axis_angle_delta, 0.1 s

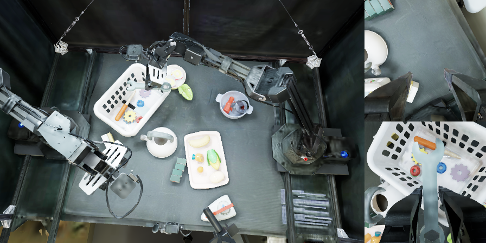R 164 127 180, -24 49 -84, 97 7 -23, 22. L -164 174 219, -9 -17 -98, -84 54 -1, 44. Camera -249 -24 942, 34 2 -94, 6 -100 0

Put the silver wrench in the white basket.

right position: 0.9 2.3 -0.4; rotation: 0.87 0.13 0.48 3.9; gripper: 0.0
left position: 0.0 0.0 0.0; rotation: 0.98 0.19 0.03 0.1; gripper: 4.5
